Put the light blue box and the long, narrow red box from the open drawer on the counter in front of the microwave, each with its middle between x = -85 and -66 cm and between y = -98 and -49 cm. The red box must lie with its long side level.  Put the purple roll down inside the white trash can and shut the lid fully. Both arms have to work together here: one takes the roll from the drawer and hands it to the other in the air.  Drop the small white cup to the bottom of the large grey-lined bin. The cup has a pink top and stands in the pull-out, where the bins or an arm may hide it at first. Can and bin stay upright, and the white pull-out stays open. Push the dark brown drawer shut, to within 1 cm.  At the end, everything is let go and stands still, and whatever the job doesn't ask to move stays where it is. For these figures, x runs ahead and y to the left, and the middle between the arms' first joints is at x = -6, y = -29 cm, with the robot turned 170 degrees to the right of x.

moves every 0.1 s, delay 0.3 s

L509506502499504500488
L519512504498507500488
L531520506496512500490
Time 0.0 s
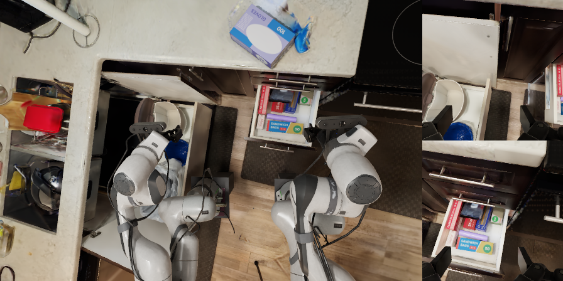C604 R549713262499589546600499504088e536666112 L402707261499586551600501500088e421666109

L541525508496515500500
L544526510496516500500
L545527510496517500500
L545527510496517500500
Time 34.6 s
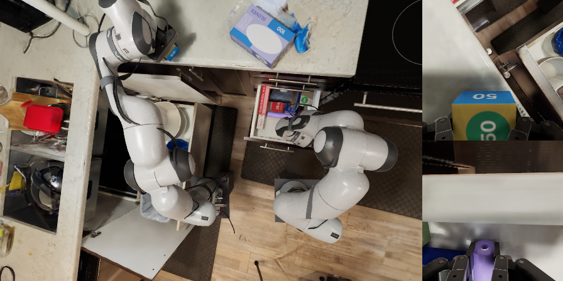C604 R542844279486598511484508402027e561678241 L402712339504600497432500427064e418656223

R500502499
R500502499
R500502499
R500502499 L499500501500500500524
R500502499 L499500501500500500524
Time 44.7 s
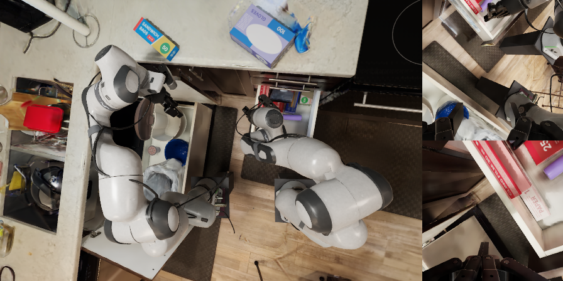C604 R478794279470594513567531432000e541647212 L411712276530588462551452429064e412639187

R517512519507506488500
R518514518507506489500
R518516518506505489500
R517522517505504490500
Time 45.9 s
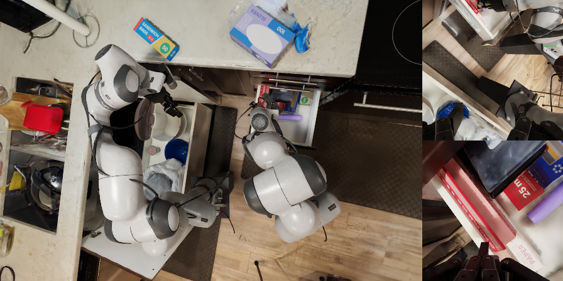C604 R492811289498596527565522427000e510655218 L411712276530588462551452429064e412639187

R511525501
R507520500
R504514500
R502500499
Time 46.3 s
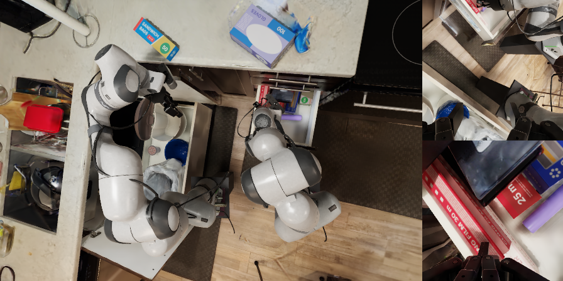C604 R496817290499596527564522427000e508660222 L411712276530588462551452429064e412639187

R502488497
R507479493499500501540
R513473488498502501540
R528477479496508501540
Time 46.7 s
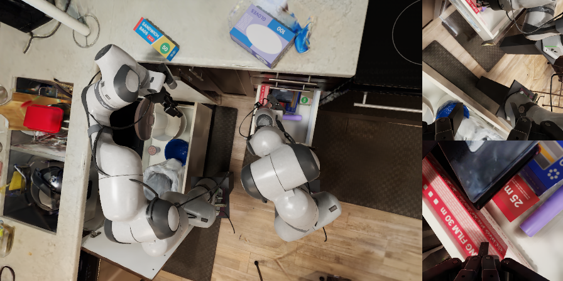C604 R497819290499596528564522427000e508660223 L411712276530588462551452429064e412639187

R540483473494514502538
R535490475494512502528
R537494475494515502519
R538497475493517503510
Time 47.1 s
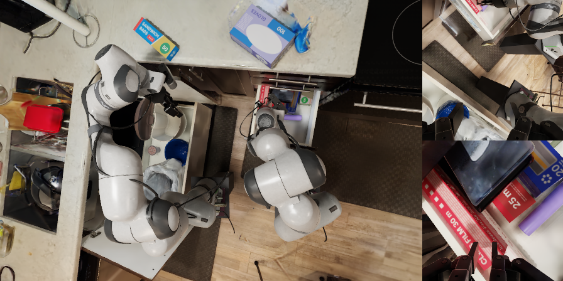C604 R501813289499597526559521422031e512657221 L411712276530588462551452429064e412639187

R530498477494515503500
R533499479494516503500
R537500479493518504500
R530500482494515504500
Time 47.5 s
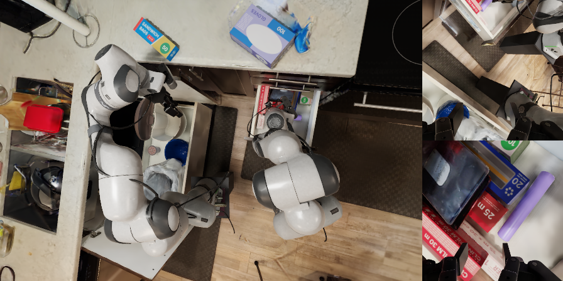C604 R513813284502598521546518413050e519653219 L411712276530588462551452429064e412639187

R534502484494516504500
R537504484494518504500
R529503486495515504500
R530506488495516504500
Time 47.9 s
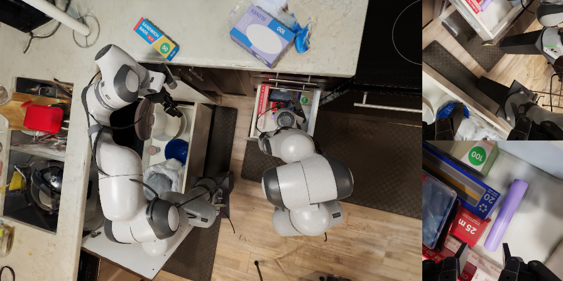C604 R523814281502599515531514406050e526652220 L411712276530588462551452429064e412639187

R528508489495515505500
R527510490496515504500
R520510493497511504500
R516512495497509503500
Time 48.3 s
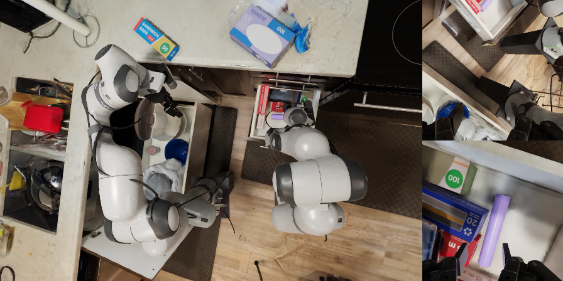C604 R532815279501599511517511402050e532652221 L411712276530588462551452429064e412639187

R512513496497507503500
R510513498497507503500
R509513499497506503500
R508512499498505503500
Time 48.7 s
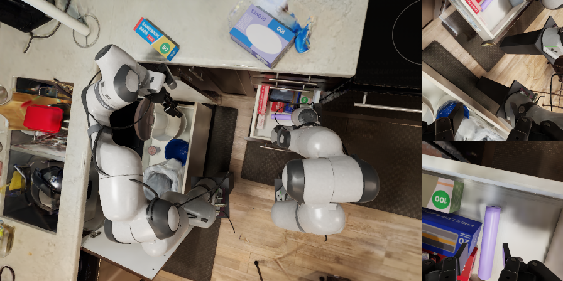C604 R540817277500600509504509400050e538653222 L411712276530588462551452429064e412639187

R507511499498505502500
R507511499498504502500
R507510499498504502500
R505509499498504502500
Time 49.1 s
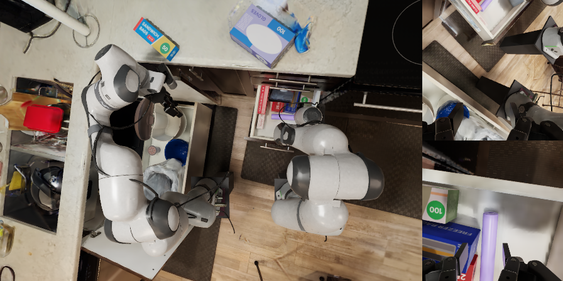C604 R543819278499600507499507400050e541654224 L411712276530588462551452429064e412639187

R503508499498503502500
R500507498
R498506498
R498505498
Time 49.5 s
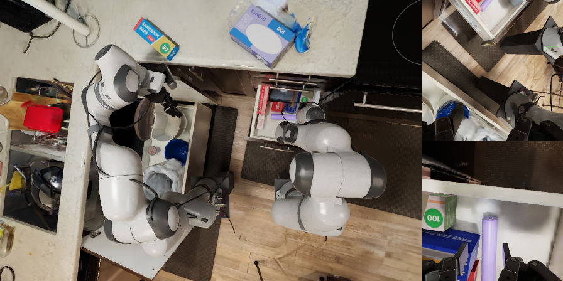C604 R546820278498600507495507400050e542655225 L411712276530588462551452429064e412639187

R499505498
R500504499
R500503499
hold
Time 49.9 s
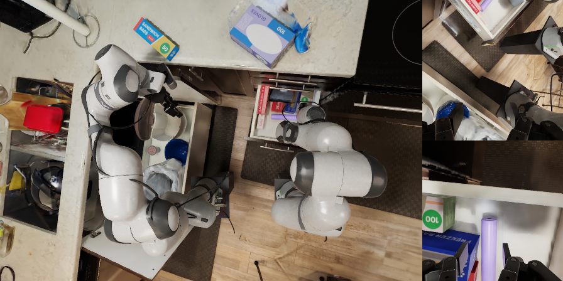C604 R545821277498600506495506400050e543656226 L411712276530588462551452429064e412639187

hold
hold
hold
hold
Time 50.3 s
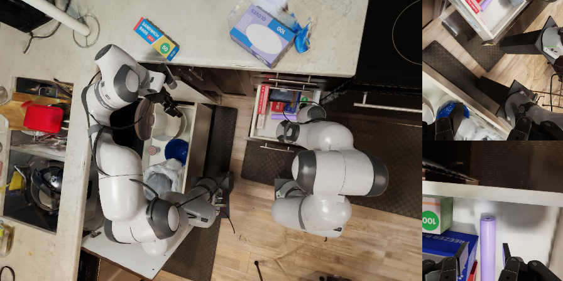C604 R545822277497600505494505400050e544657226 L411712276530588462551452429064e412639187

hold
R501509501501500501500
R502519502501500503500
R503530503502500504500
R505538505503500504500
R504539506503499503500
R501538506503499502500
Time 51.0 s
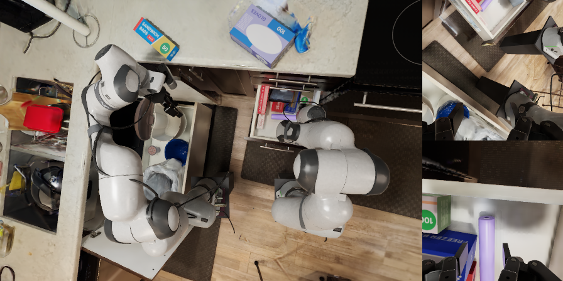C604 R545825277495600505493504400050e547659229 L411712276530588462551452429064e412639187

R498534507503498501500
R497532508503498500500
R497530508503498500500
R498529508502498499500
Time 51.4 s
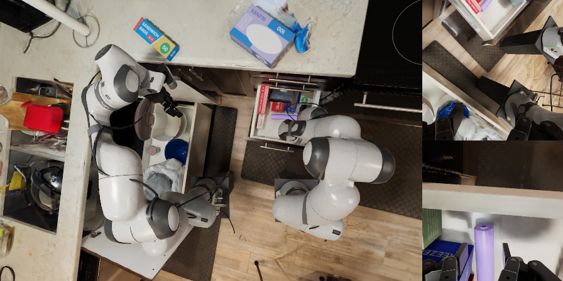C604 R546835277492600505491505400050e553667235 L411712276530588462551452429064e412639187

R499521506502498499500
R500514506502498499500
R501507505503498498500
R502502504503498498500
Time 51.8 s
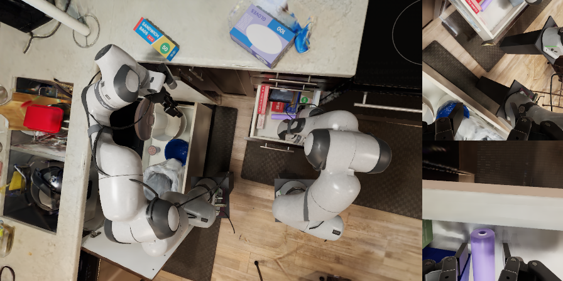C604 R545842278491599506491505401050e554674240 L411712276530588462551452429064e412639187

R502501503502497498460
R502500502502497498460
R502501501502498498460
R502501500501499499463
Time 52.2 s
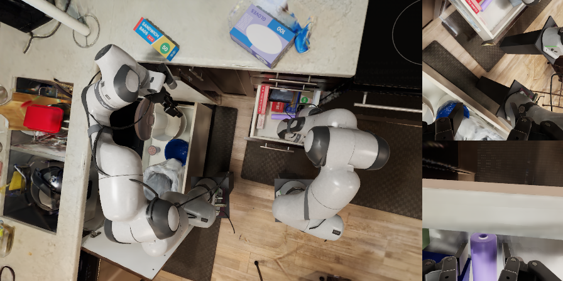C604 R544844279491599506491505401047e554677242 L411712276530588462551452429064e412639187

R502501498500499499471
R502501498500500499472
R502501498500500500472
R502501498
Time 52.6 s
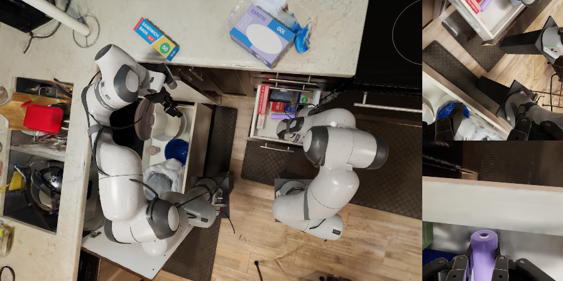C604 R544844280492599508493507401028e554677242 L411712276530588462551452429064e412639187

R501501498
R501500498
R501500498
R500500498
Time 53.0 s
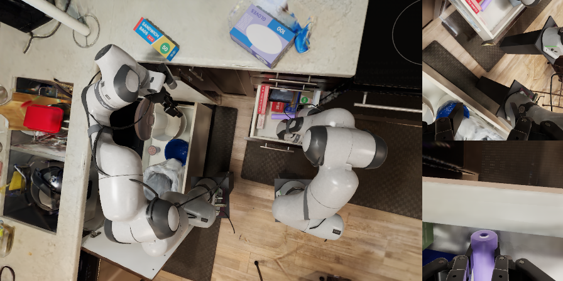C604 R545844280492599508493507400028e553677242 L411712276530588462551452429064e412639187

hold
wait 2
R498488498
R498475497
R497461495
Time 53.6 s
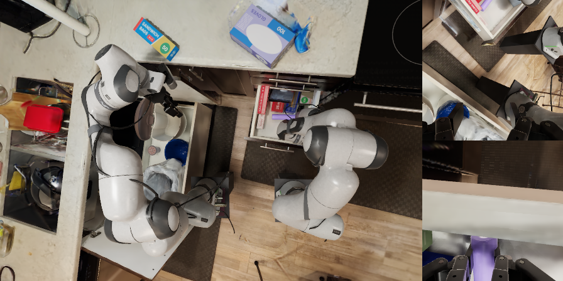C604 R545844279492599508493507400028e554677242 L411712276530588462551452429064e412639187

R496447495
R496446495
R496441493
R496439492
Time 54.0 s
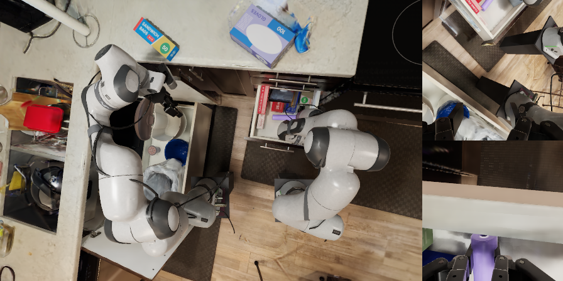C604 R546840278492599508493508401028e554673239 L411712276530588462551452429064e412639187

R496446491
R496444491
R496442490
R496447491
